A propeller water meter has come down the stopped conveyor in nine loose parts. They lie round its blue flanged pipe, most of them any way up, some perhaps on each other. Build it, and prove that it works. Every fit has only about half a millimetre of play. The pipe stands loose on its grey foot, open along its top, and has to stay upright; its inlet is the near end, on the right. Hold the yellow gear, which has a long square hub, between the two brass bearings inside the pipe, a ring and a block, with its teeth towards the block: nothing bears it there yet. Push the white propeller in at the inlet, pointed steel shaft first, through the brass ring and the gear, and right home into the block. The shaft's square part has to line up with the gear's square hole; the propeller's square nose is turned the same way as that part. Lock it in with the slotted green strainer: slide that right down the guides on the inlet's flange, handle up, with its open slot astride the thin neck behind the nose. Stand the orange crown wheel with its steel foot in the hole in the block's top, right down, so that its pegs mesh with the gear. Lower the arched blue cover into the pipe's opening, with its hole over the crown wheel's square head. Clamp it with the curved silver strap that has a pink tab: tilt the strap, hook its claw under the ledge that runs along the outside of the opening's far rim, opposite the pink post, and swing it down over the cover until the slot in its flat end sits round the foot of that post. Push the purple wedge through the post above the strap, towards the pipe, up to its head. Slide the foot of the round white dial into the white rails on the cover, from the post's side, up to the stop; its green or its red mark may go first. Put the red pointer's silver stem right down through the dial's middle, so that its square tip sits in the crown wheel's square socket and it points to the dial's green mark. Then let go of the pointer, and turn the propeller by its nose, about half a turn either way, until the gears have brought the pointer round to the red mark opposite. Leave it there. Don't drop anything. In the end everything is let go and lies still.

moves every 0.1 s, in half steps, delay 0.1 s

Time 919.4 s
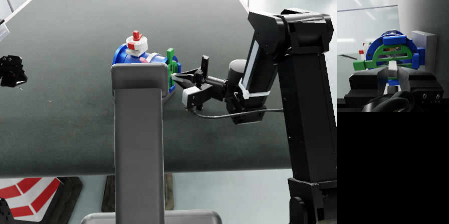C541 R501603409411501546490597478015 L410580374513576564403498523059

R502500502415502547490
R502502504403502552490
R502502504401500554490
R500504502399500554490
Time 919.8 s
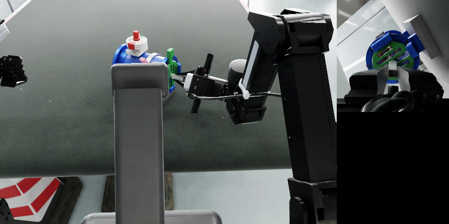C541 R502602409411499546466570437015 L410580374513576564403498523059

R500504502397500554490
R500504502397500554490
R500504500397500556490
R500504500397498556490
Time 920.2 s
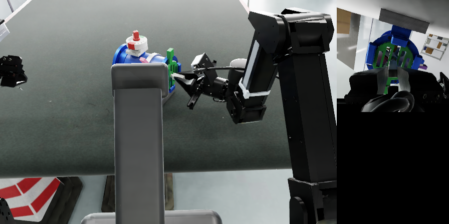C541 R502602410412498547453507412015 L410580374513576564403498523059

R500506500397498554490
R498506498399498554490
R498506498399498554490
R498504498399496554490
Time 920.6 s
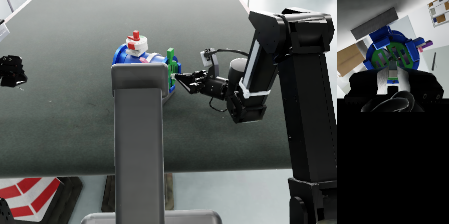C541 R502603411413498549462440430015 L410580374513576564403498523059

R498504498401496554490
R498504498401498554490
R498504496401498554490
R498502496413498549490
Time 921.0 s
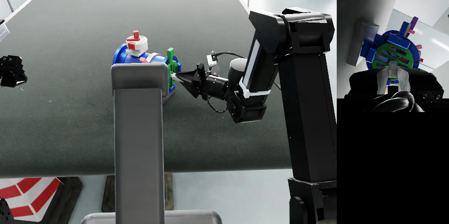C541 R502604411413499550491402482015 L410580374513576564403498523059

R496502496425496542490
R496500498446496531490
R496500496459496524490
R496500496477498513490
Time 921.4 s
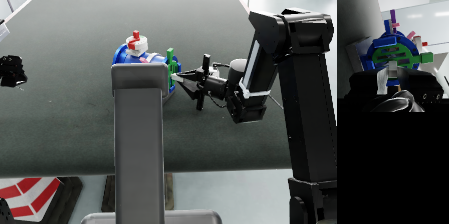C541 R502605410414500550513403521015 L410580374513576564403498523059

R498500496492498506490
hold
R498498496
R496498496
